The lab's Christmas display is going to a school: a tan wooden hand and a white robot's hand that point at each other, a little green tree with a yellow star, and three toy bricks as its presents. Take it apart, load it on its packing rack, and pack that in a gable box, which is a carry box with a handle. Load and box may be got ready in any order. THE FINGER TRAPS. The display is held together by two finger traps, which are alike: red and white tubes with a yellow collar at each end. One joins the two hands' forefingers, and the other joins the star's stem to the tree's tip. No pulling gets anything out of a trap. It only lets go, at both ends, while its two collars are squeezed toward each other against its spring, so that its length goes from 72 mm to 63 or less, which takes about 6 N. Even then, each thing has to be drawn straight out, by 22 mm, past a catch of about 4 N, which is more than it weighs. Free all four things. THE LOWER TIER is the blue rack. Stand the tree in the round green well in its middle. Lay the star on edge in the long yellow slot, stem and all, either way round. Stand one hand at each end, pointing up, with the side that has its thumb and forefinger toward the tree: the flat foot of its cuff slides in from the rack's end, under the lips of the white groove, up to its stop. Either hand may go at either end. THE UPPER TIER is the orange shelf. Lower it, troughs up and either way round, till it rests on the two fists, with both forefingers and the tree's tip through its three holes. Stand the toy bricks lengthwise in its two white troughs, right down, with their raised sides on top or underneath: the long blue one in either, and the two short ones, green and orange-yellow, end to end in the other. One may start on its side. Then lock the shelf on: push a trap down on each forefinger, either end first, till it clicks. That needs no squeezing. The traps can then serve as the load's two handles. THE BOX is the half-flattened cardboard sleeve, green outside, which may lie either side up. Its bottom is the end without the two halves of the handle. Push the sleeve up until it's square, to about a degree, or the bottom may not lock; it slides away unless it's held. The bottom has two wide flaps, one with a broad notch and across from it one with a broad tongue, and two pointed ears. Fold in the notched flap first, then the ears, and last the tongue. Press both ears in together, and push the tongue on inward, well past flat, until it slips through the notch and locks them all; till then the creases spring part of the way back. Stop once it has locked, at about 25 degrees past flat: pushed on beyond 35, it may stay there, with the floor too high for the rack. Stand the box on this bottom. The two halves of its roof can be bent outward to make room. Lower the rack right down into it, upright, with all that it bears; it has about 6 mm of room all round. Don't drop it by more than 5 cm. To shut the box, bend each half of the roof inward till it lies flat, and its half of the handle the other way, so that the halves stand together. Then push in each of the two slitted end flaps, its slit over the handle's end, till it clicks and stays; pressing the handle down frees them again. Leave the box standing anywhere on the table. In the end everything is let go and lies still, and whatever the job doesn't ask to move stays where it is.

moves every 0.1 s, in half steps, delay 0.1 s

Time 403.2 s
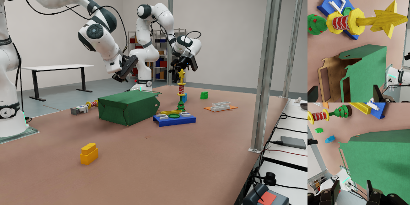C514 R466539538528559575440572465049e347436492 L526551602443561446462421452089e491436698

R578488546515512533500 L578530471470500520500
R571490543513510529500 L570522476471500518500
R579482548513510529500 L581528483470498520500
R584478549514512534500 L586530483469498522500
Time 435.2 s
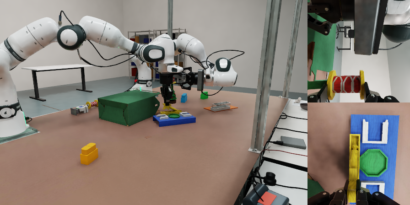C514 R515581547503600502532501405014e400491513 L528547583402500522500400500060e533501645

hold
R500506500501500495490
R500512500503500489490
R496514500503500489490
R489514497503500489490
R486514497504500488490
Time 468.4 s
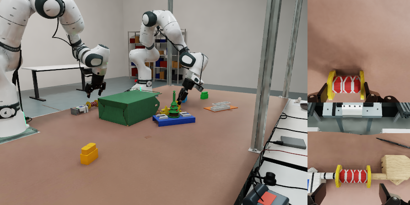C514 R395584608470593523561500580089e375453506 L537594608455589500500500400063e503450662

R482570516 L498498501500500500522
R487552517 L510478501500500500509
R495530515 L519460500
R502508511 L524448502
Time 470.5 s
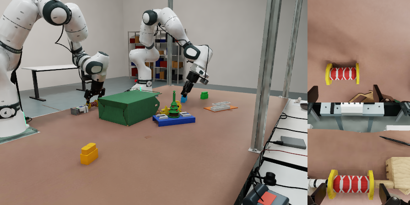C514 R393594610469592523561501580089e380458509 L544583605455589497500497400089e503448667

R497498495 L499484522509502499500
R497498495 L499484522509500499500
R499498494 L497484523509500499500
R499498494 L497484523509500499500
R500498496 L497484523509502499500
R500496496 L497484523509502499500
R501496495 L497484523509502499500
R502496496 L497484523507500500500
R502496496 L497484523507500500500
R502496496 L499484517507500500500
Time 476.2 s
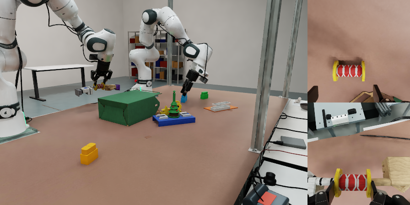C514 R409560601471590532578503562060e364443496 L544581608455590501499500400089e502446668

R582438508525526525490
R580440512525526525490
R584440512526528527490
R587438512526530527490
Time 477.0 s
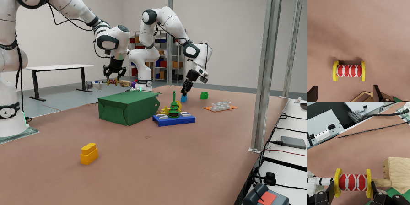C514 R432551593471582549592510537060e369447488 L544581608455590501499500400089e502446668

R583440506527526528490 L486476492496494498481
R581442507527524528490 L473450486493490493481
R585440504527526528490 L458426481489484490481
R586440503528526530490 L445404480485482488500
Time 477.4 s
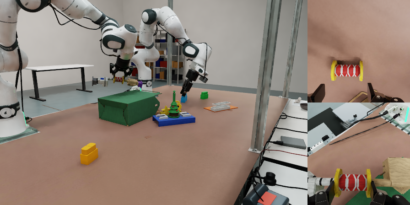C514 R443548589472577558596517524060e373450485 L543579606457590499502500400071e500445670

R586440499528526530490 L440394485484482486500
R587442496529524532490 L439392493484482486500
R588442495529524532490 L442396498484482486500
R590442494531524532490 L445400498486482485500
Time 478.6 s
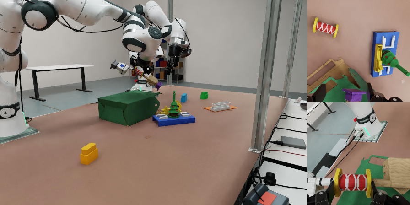C514 R476536574474554580586551493060e387465474 L522542593483594469531475408070e481435711

R592450486530520533490 L464424494484476477500
R584454488529518529490 L472432496486478478500
R589454485530518531490 L472430496486476478500
R593454483531520532490 L474426495485474476500
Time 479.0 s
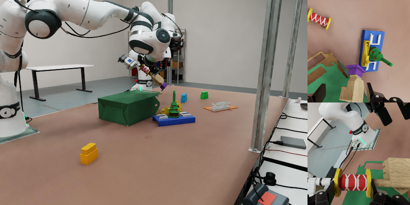C514 R486532569477546586577563487060e391472472 L515532589495592460538465415070e475436720

R585456486529518529490 L479434496486476478500
R565466495526512519490 L482444490486478478500
R542474507522506513490 L485456483485476476500
R524478516519500507490 L500484481490482480500e450506495
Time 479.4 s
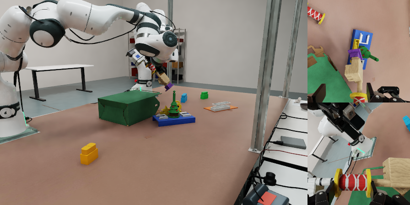C514 R495529564480538590568572484060e395479472 L509523585508588453545455423070e468438725

R516478518516500504490 L509508485496488486500
R515478517515498502490 L520522490499494491500
R516480514515500502490 L524524490501496495500
R515482512515500502490 L522524486
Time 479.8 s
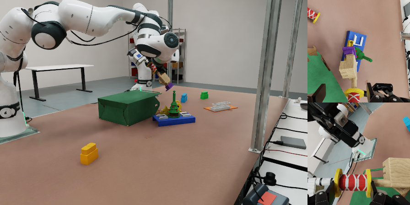C514 R496528565480537591567573485060e396480472 L508524583515586450547450427070e464438724

R513482511516500504490 L518520484
R513484511516500504490 L516518483
R513482511515500502490 L514514484
R513482511515500502490 L514514484
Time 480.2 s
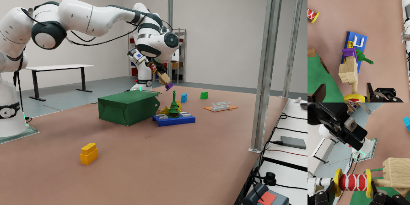C514 R496528565480537591567573485060e396480472 L509527581515586451547450427070e466437720

R513482511515500502490 L515510486
R513482511515500502490 L514504489
R513482511515500502490 L514500492
R513486511514500501490 L512496493
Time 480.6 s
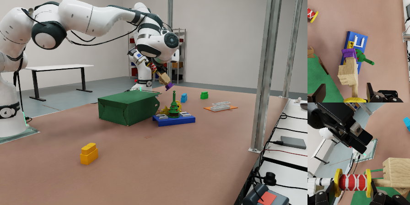C514 R496527565480536591566574486060e396481473 L509530580515586451547450427070e466437718

R511490507512498500490 L512494493
R509496504508498498490 L510494494
R505496501505498497490 L510494494
R504494500 L506496494
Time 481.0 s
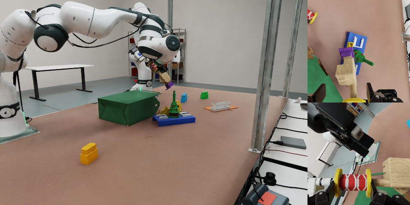C514 R497527566479532592565575489060e397483474 L510529580516586451547450427070e466436718

R503494501 L504498495
R503494501 L505498497
R503496501 L505498497
L505498497
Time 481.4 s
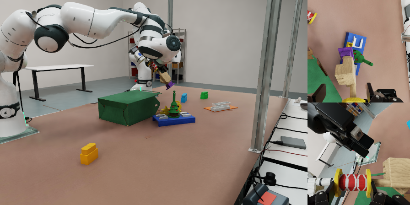C514 R498526566479532593565575489060e398483474 L510529580516585451547449427070e466436717

L505498497
L505498497
L503500498
hold
hold
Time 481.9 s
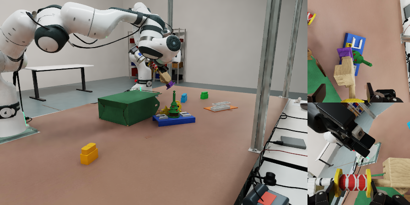C514 R498526566479531593566575490060e398483474 L511529579517585451546449427070e466436717

hold
hold
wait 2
L502520492499496503500
L504540484496492505500
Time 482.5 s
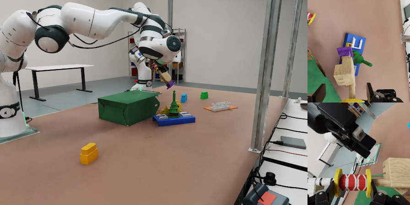C514 R498526566479531593566574490060e398484474 L511529579517586451547449427070e466436716

L508560474495490508500
L509574469494490509500
L510574470494490509500
L509568473494490509500
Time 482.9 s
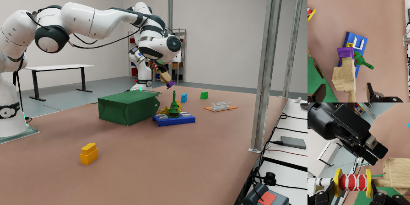C514 R498526566479531593566574490060e398484474 L512536576517585451551450430070e469435710

L506550480494492509500
L503534486494494506500
L501518490494494506500
L500508493493494504500
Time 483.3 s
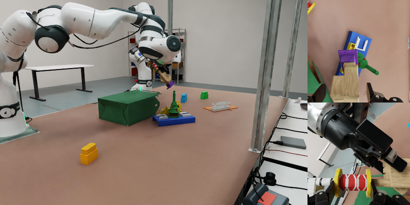C514 R498526566479531593566574490060e398484474 L513545573516585450555451432070e474435701

L501502495495496503500
L501500497495496503500
hold
hold
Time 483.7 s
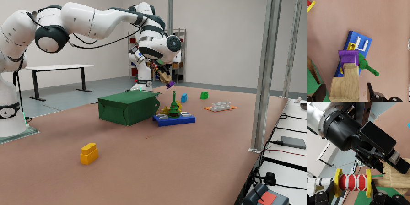C514 R498526566479531593566574490060e398484474 L513546572516585450556451433070e474435700

hold
hold
L497500499497500502460
L498502501498502501460
L497502502499504498460
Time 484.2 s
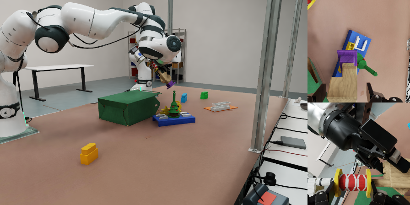C514 R498526566479531593566574490060e398484474 L514545572515585449558450436061e474435700

L495502503499504498460
L495500503499504498460
L495500503499504498460
L495500503500502500460
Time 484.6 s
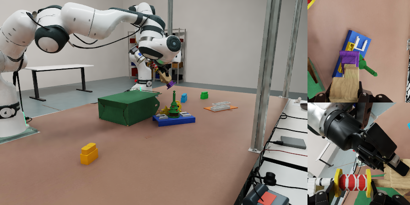C514 R498526566479531593566574490060e398484474 L514545572515584449558450436041e475435700

L495500503
L495500503
L495500503
L495500503
L497498502499504494490
L500496500498504489490
L503494501496504486490
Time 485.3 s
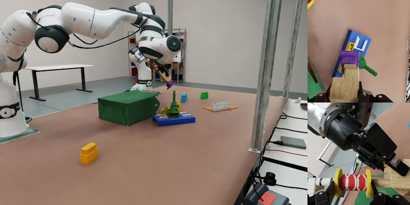C514 R498526566479531593566575490060e398484474 L514545572515584448558450436041e474435700

L507492500496504482490
R497492502 L512500500498502485490
R489486502 L515508502499500491490
R484478505 L518516503
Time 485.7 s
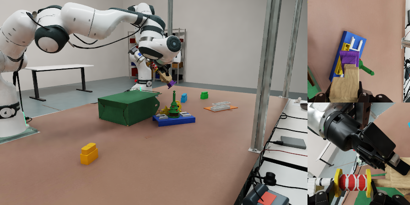C514 R498526566479531593566575491060e398483474 L514545571520582446553445436041e473435699

R477472505 L523522503
R474470507 L525530503
R467466508 L527534507
R467466508 L527536507
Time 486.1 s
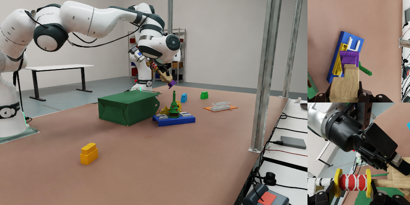C514 R497525566479531593566574490060e397482474 L516545570521581445553444436041e474435697

R469474503 L524530504
R473484498 L522520498
R474492495 L522514498
R479498496 L520506497
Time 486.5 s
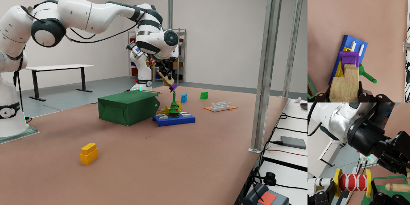C514 R494519568479530593566574491060e395478473 L518551571520582447554445436041e476435694

R484502496 L515500498
R486504497 L512496497
R489506497 L511494495500504496490
R489506497 L511494495500504496490
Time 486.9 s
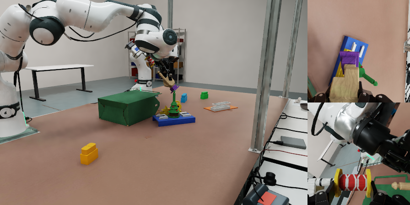C514 R493519567478530593566575491060e394477473 L519552571520582447554445436041e477435693

R492504498 L511494495
R492504498 L510494496
R492504498 L507494496
R492504498 L504496495
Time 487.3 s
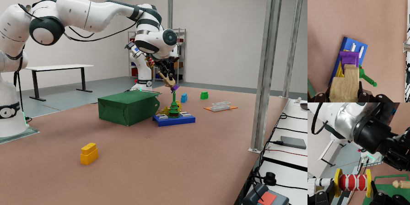C514 R493519567478530593566575491060e394477473 L520551571521582447553445436041e477435693

R492504498 L502496496
R492502498 L502496496
R493502497 L502496496
R493502497 L502496496
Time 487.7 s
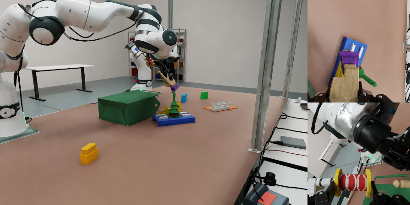C514 R493519567478530593566575491060e394477472 L520551571521582447553445436041e477435693

R493504497 L502496496
R495504499 L502498496
R495504499 L502498496
R496502498
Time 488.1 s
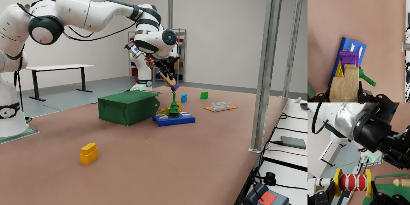C514 R493519567478530593566575491060e394476472 L520551571521582447552444435041e477435693

R496502498
R496502498
R496502498
R496502498
R496502498
R495502499
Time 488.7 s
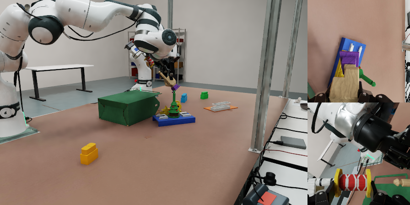C514 R493519567479530593566575491060e394476472 L520551571521582446551444435041e478435693

R496502500
hold
hold
hold
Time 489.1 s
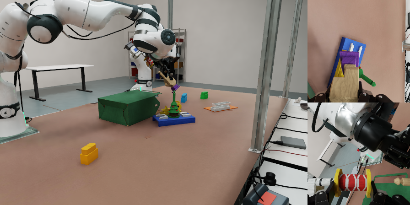C514 R492519567479531593566575490060e393475471 L520551571521582446552444435041e478435693

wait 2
R509492476499508514490 L496500498506512491490
R517484452502514529490 L492502495513524483490
R526478431500520542490 L492502495519532477490
R527476418498520550490 L495504496523534472490
